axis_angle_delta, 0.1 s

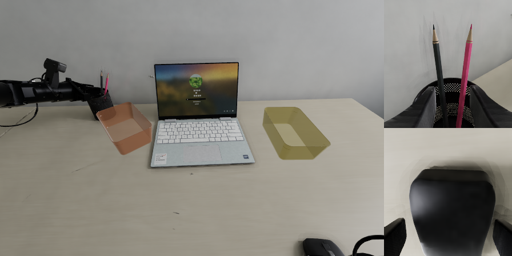R 144 -237 29, 19 -13 -97, 9 99 -12, 80. L 642 359 117, 81 -48 -34, -51 -86 0, 32. Camera 96 1 392, 77 1 -64, 0 -100 -1

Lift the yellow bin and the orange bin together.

right position: 0.2 0.2 3.2; rotation: 0.65 -0.44 -0.62 1.2; gripper: 8.2
left position: -1.4 0.8 1.4; rotation: 0.53 -0.84 -0.09 0.2; gripper: 3.3
